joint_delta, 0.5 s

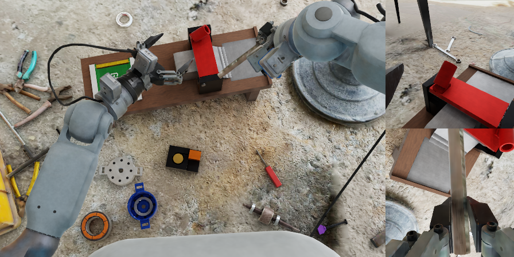R joints 27 37 -74 103 -11 -13 -52, 556 -180 376, 43 15 -89, 66 62 43, 15. L joints 55 -67 -9 -89 -18 6 26, 583 17 347, 70 -69 -17, -70 -71 0, 101. Camera 104 7 1197, 29 -2 -96, -5 -100 0

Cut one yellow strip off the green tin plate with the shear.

R468549528411467489534485 L500499501501500499502500
